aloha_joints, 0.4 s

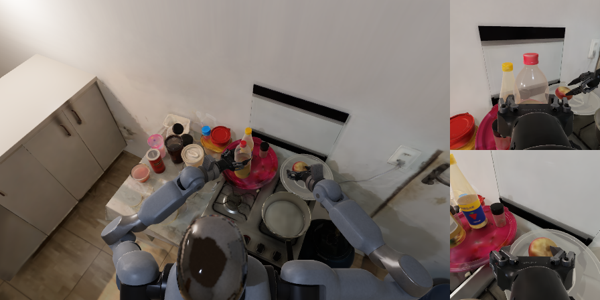R joints -41 16 -8 110 84 -33 17, 564 -335 278, 74 18 -64, 22 -98 -2, 91. L joints 30 -56 17 -106 -52 34 -3, 578 -86 373, 62 -73 -29, -76 -65 -1, 69. Camera -125 -38 1422, 57 3 -82, 3 -100 -2
[0.527, -0.975, 0.289, -1.857, -0.906, 0.601, -0.055, 0.68, -0.717, 0.272, -0.144, 1.916, 1.462, -0.578, 0.295, 0.90]

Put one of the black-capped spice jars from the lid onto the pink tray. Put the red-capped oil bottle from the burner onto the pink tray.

[0.514, -0.950, 0.385, -1.823, -0.921, 0.485, -0.072, 0.28, -0.767, 0.101, -0.109, 1.971, 1.626, -0.578, 0.346, 1.00]
